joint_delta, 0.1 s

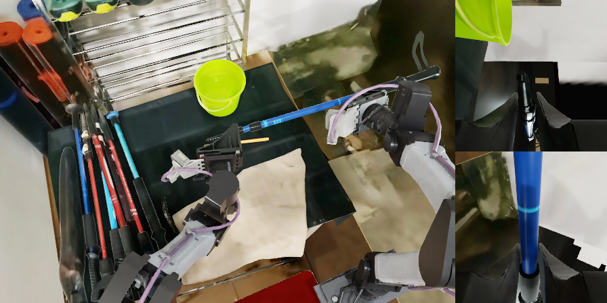R joints -29 84 49 0 -28 -104, 397 -479 150, 86 5 -52, 52 -5 85, 19. L joints -54 130 78 49 -36 -91, 426 -146 156, 95 -30 -3, 3 -2 100, 20. Camera 68 17 886, 39 -16 -91, -39 -92 0

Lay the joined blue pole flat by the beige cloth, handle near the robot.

R500500500500500500481 L490532547491480499480
